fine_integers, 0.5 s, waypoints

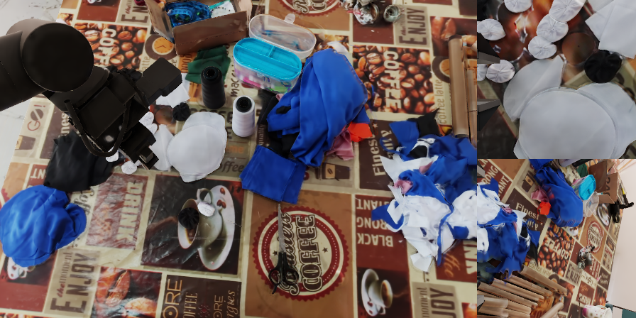R 252 -436 216, 73 31 -61, 38 -93 -1, 107. L 412 185 39, 1 0 -100, -64 -77 0, 39. Camera 153 3 711, 35 -1 -94, -1 -100 0
25245,-43602,21625,-26168,-5041,-12927,10660,41215,18510,3868,29513,-10765,112,3853

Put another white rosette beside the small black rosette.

25245,-43602,21625,-26168,-5041,-12927,10660,41975,19516,2962,29488,-10814,156,3810
